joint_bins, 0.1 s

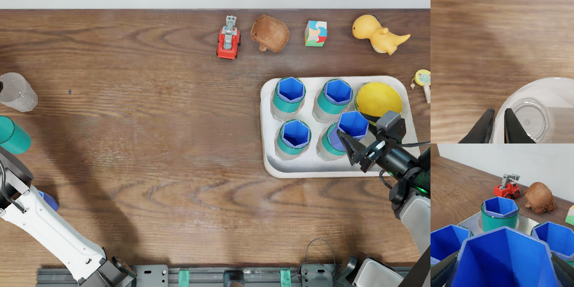R joints -28 77 24 23 -66 -27, 320 -252 179, 75 63 -20, 64 -77 1, 60. L joints 43 144 125 -45 28 36, 471 598 79, 60 -7 -80, 1 -100 9, 9. Camera 35 51 906, 32 -1 -95, -1 -100 1

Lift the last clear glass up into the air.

128 128 128 128 128 128 136 128 127 137 116 128 128 0
